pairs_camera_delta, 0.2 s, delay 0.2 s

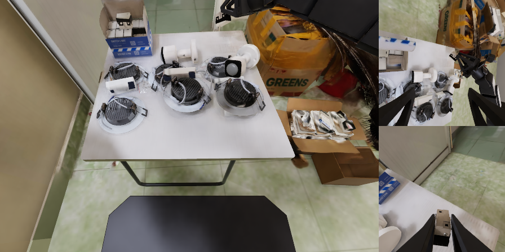R 110 -348 496, -59 -24 77, 77 -43 46, 22. L -127 -346 312, 56 -3 83, 75 -42 -52, 74. Base. Camera 360, 0 -50 -87

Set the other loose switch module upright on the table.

R: position x=+19 y=+3 z=+10 rotation rx=+16.4 ry=-13.9 rz=-9.9 grip=-22 | L: rotation rx=+0.1 ry=+0.1 rz=+0.0 grip=+1
